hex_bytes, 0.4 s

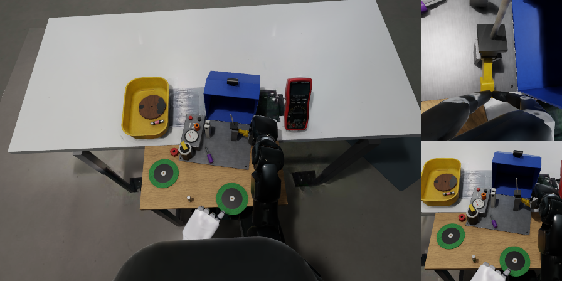R 94 797 380, -29 92 24, 22 -18 96, 0, tips -6 97 165, -6 127 173, -16 96 119, -34 97 119, -51 98 109. L 0 815 116, 51 61 60, 37 -79 49, 0, tips -13 104 166, -14 134 173, 1 103 121, 22 107 121, 38 109 117. Camera 853, -4 91 40, 100 5 0

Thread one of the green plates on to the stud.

800800800800800800FFF8008008008008008008008008008008008008008008007D06FF82952F7B787BFFF800800800800800800800800800800800800800800800
